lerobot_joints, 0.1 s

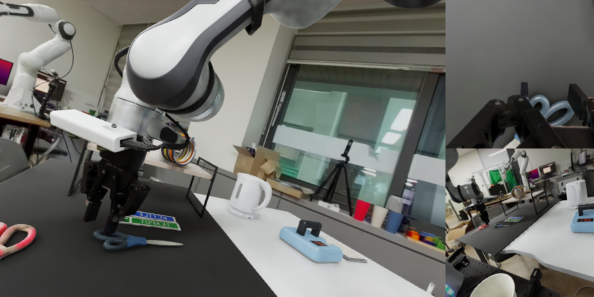R joints 22 32 15 -118 -14 150 95, 473 363 72, 1 2 -100, 76 65 2, 49. Camera 50 397 264, 88 -47 0, -44 -84 30
{"j1.pos": 22.1, "j2.pos": 32.0, "j3.pos": 14.7, "j4.pos": -117.6, "j5.pos": -13.6, "j6.pos": 149.6, "j7.pos": 95.2, "grip.pos": 55}

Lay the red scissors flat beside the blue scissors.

{"j1.pos": 23.9, "j2.pos": 34.0, "j3.pos": 16.2, "j4.pos": -113.0, "j5.pos": -16.1, "j6.pos": 145.3, "j7.pos": 89.7, "grip.pos": 55}
